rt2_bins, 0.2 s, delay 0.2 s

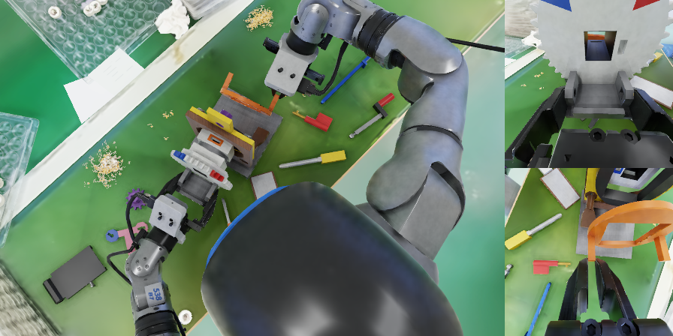R 248 -203 110, -10 49 -87, 93 36 10, 8. L 233 14 60, 27 -92 -28, -96 -28 0, 65. Camera 91 14 765, 14 -13 -98, -69 -72 0

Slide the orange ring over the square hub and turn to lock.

0 125 131 126 138 140 123 255 128 128 128 128 128 128 179
